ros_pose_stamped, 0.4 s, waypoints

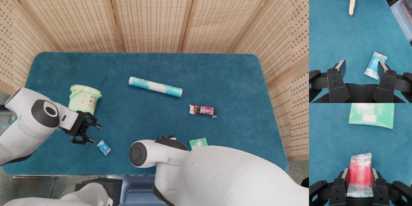R 235 -79 47, 14 -38 -91, -94 -35 0, 32. L 275 264 114, -14 -52 -84, -97 25 0, 52. Camera 154 1 856, 37 2 -93, 8 -100 2
right_pose: {position: {x: 0.2352, y: -0.0793, z: 0.0470}, orientation: {x: 0.804, y: -0.557, z: 0.170, w: 0.119}}
right_gripper: {position: 0.0324}
left_pose: {position: {x: 0.2753, y: 0.2643, z: 0.1140}, orientation: {x: 0.588, y: -0.758, z: 0.172, w: 0.224}}
left_gripper: {position: 0.0517}

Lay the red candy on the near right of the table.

right_pose: {position: {x: 0.2414, y: -0.0889, z: 0.0249}, orientation: {x: 0.804, y: -0.557, z: 0.171, w: 0.116}}
right_gripper: {position: 0.0522}
left_pose: {position: {x: 0.2760, y: 0.2645, z: 0.1128}, orientation: {x: 0.588, y: -0.758, z: 0.174, w: 0.223}}
left_gripper: {position: 0.0522}
